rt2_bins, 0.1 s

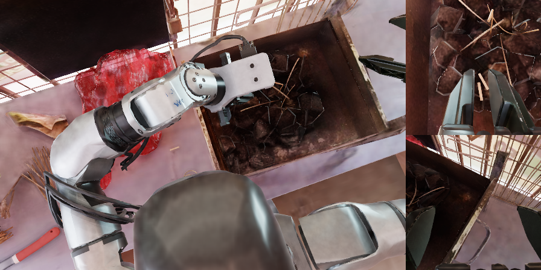R 244 -338 240, 67 43 -60, 52 -86 -4, 82. L 247 -126 167, 2 -67 -75, -99 6 -8, 13. Camera 103 3 691, 17 -5 -98, -30 -96 0

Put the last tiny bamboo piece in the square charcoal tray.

0 128 128 128 128 128 128 0 128 133 132 129 128 127 216
